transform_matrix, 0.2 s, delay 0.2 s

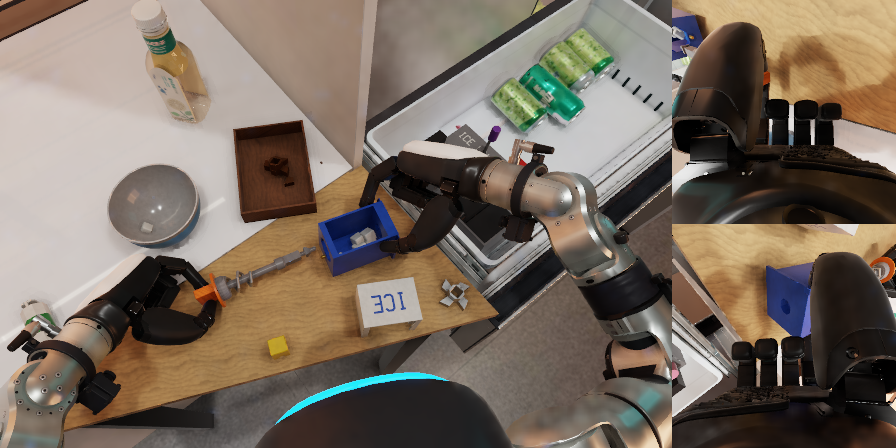R 305 -100 77, -13 93 -35, 99 13 -3, 53, tips -66 65 189, -70 136 195, -56 85 122, -74 95 117, -93 101 109. L 269 140 39, 4 -82 -58, -98 -14 13, 11, tips -24 -81 192, -25 -114 197, -29 -83 134, -49 -88 131, -70 -93 128. Camera 72 19 630, 40 -10 -91, -25 -97 0
right matrix: -0.015 0.991 -0.134 0.305 0.349 0.130 0.928 -0.100 0.937 -0.033 -0.348 0.077; gripper: 0.053; thumb: -0.066 0.065 0.189; index: -0.070 0.136 0.195; middle: -0.056 0.085 0.122; ring: -0.074 0.095 0.117; little: -0.093 0.101 0.109
left matrix: 0.184 -0.982 0.045 0.269 -0.559 -0.142 -0.817 0.140 0.808 0.125 -0.575 0.039; gripper: 0.011; thumb: -0.024 -0.081 0.192; index: -0.025 -0.114 0.197; middle: -0.029 -0.083 0.134; ring: -0.049 -0.088 0.131; little: -0.070 -0.093 0.128

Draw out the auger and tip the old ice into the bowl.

right matrix: -0.040 0.991 -0.126 0.306 0.370 0.132 0.920 -0.104 0.928 -0.010 -0.372 0.074; gripper: 0.038
left matrix: 0.183 -0.982 0.046 0.269 -0.559 -0.142 -0.817 0.140 0.808 0.124 -0.575 0.039; gripper: 0.000; thumb: -0.024 -0.080 0.192
